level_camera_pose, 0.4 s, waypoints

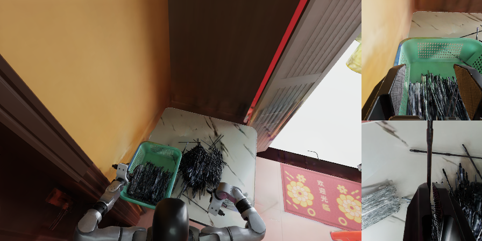R 180 972 241, -21 98 -5, -88 -17 45, 4. L -244 854 393, 27 35 90, 96 -1 -29, 49. Camera 1102, 1 77 64, 100 -1 0
R545743310479598495412483545004 L439714348527535590596499471049

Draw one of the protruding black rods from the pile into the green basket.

R538742313476597498414480546000 L439714348527535590596499471050
